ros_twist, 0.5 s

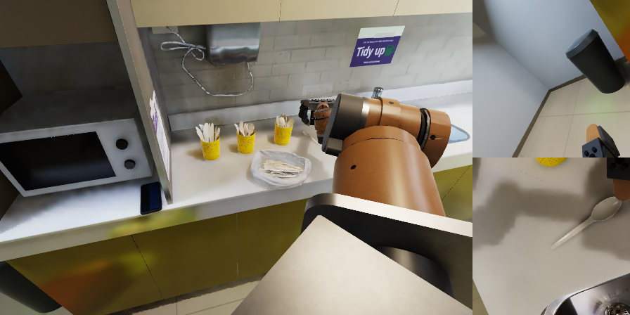R 570 -1106 65, 5 17 -98, 19 97 17, 38, tips -95 -77 146, -95 -114 151, -71 -131 148, -37 -90 44, -19 -109 35. L 565 510 -243, 86 31 -41, 31 -95 -8, 151, tips -95 46 167, -183 208 116, -160 232 111, -37 91 43, -19 109 34. Base. Head -45 38. Camera 77 -41 686, 56 -55 -61, -70 -71 -1

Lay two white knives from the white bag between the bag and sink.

right_twist: {linear: {x: -0.098, y: 0.038, z: 0.034}, angular: {x: -0.08, y: -0.03, z: 0.08}}
right_gripper: {position: 0.037}
right_thumb: {thumb_x: 0.000, thumb_y: 0.000, thumb_z: 0.000}
right_index: {index_x: 0.000, index_y: 0.000, index_z: 0.000}
right_middle: {middle_x: 0.000, middle_y: 0.000, middle_z: 0.000}
right_ring: {ring_x: 0.000, ring_y: 0.000, ring_z: 0.000}
right_little: {little_x: 0.000, little_y: 0.000, little_z: 0.000}
left_twist: {linear: {x: 0.000, y: 0.000, z: 0.000}, angular: {x: 0.00, y: 0.00, z: 0.00}}
left_gripper: {position: 0.151}
left_thumb: {thumb_x: 0.000, thumb_y: 0.000, thumb_z: 0.000}
left_index: {index_x: 0.000, index_y: 0.000, index_z: 0.000}
left_middle: {middle_x: 0.000, middle_y: 0.000, middle_z: 0.000}
left_ring: {ring_x: 0.000, ring_y: 0.000, ring_z: 0.000}
left_little: {little_x: 0.000, little_y: 0.000, little_z: 0.000}
cmd_vel: {linear: {x: 0.000, y: 0.000}, angular: {z: 0.000}}
head: {pan: 0.00, tilt: 0.00}
